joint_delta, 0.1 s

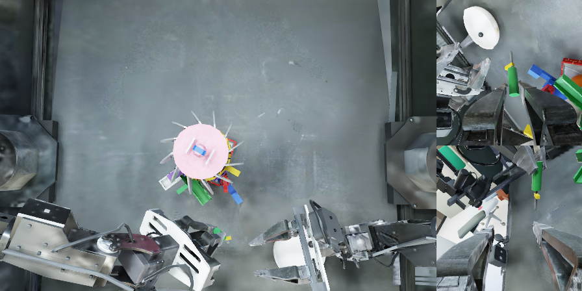R joints 33 4 56 27 -57 22, -175 -66 157, -20 97 -14, 82 8 -57, 45. L joints -20 2 19 17 33 85, -128 10 180, -6 -60 -80, 43 70 -56, 11. Camera -4 6 721, 6 0 -100, 0 -100 0

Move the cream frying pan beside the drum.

R525456498452666534501 L525416548400548507489
